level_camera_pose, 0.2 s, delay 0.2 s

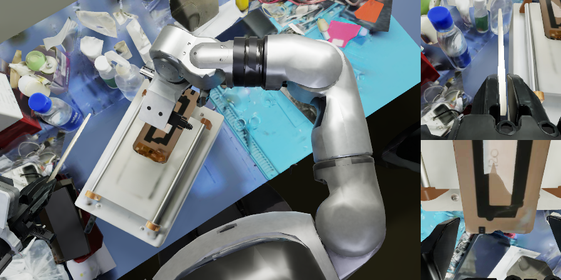R -57 608 205, -4 100 1, -90 -4 43, 81. L -258 557 38, 33 58 75, 92 -1 -40, 7. Camera 724, 0 98 19, 100 0 0
R486652301496600501410496543081 L436639259533558575592499460007

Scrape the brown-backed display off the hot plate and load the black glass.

R487654301497600500410498544079 L436639259533558574592499461000
